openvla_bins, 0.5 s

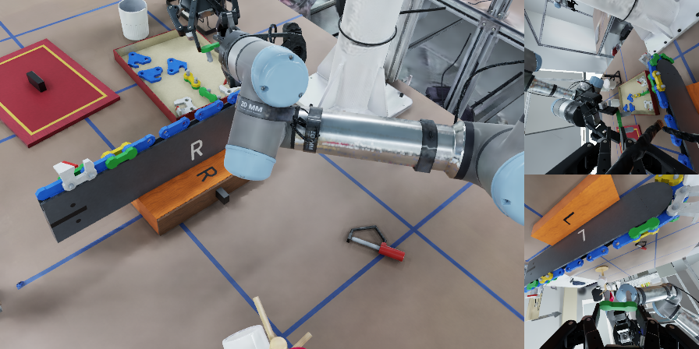R -92 -259 984, 31 93 -20, 95 -31 2, 64. L -77 -246 947, -34 -38 86, 9 90 43, 19. Camera 904, 7 -66 -75

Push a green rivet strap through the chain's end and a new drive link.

126 135 141 160 191 112 69 128 128 128 128 128 128 56
